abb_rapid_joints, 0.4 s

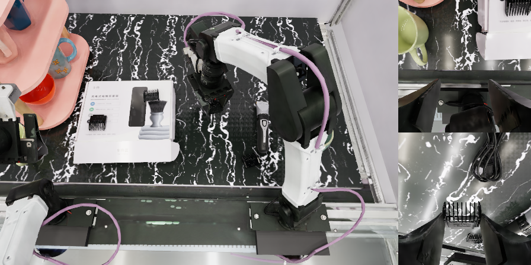R joints 32 116 90 -59 -1 4, 310 -105 76, 8 6 -99, 48 -88 -2, 45. L joints 22 32 48 -73 11 18, 119 329 176, 57 1 -82, 1 -100 0, 64. Camera -103 -67 724, 45 0 -90, 2 -100 1
T_ROB_R: MoveAbsJ [31.7,115.7,90.0,-58.8,-0.7,3.8], vmax, fine, tool0;
T_ROB_R: g_MoveTo 45.2;
T_ROB_L: MoveAbsJ [21.9,32.0,47.8,-72.9,11.4,17.5], vmax, fine, tool0;
T_ROB_L: g_MoveTo 63.9;

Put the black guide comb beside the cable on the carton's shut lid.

T_ROB_R: MoveAbsJ [41.6,120.3,103.5,-67.3,1.4,12.4], vmax, fine, tool0;
T_ROB_R: g_MoveTo 0.0;
T_ROB_L: g_MoveTo 64.5;
